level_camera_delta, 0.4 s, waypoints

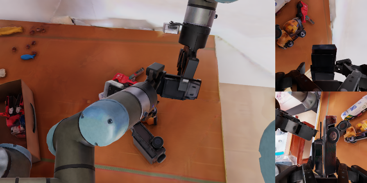R 95 585 384, -23 77 -60, -3 61 79, 50. L 31 570 368, 38 64 67, 25 -76 60, 88. Camera 856, -5 85 53, 100 5 0

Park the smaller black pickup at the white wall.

R500500500500500500460 L510518517
